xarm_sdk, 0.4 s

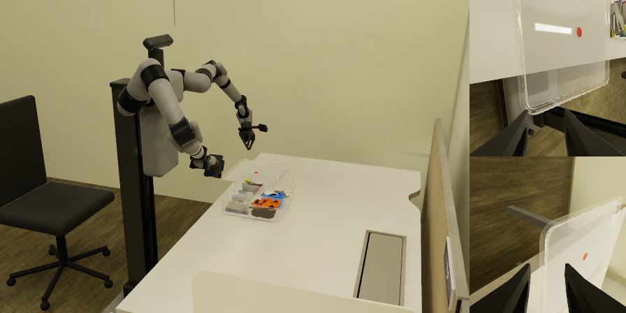R 177 176 51, 5 72 -69, -2 69 72, 31. L 185 530 67, 32 -69 -65, -6 -70 71, 31. Camera 943 -1638 850, -34 88 -34, 93 36 0
right.set_servo_cartesian([177.4, 176.4, 51.0, 133.8, 2.7, 178.8])
right.set_gripper_position(292)
left.set_servo_cartesian([184.8, 530.2, 67.0, 132.3, -15.4, 11.4])
left.set_gripper_position(296)

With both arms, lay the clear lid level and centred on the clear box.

right.set_servo_cartesian([177.1, 176.3, 50.9, 133.8, 2.6, 178.9])
right.set_gripper_position(301)
left.set_servo_cartesian([177.2, 533.3, 65.7, 132.0, -14.4, 13.0])
left.set_gripper_position(304)
